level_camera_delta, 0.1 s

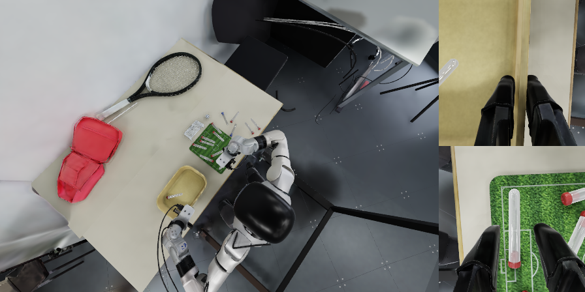R 28 841 121, -31 88 -36, -76 0 65, 31. L -140 830 -102, 24 83 50, 83 9 -54, 5. Camera 880, 0 97 24, 100 0 0

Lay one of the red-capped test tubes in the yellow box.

R499521498503500497499 L500500500500500500495
